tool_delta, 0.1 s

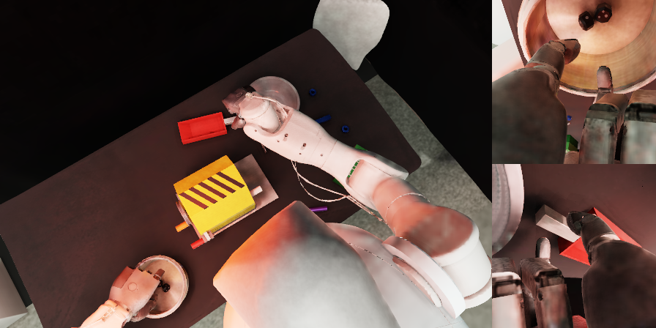R -37 1004 435, -5 100 -1, 19 0 -98, 31, tips -53 -73 197, -50 -112 198, -28 -77 96, -8 -81 89, 10 -88 81. L -233 941 -62, -1 100 0, 11 0 99, 30, tips -52 74 195, -51 112 195, -29 79 95, -10 81 92, 9 87 81. Camera 1038, 0 96 27, 100 0 0

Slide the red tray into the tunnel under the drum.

R499501508500500500502t500499500 L500500500500500500503t500501500i500499500
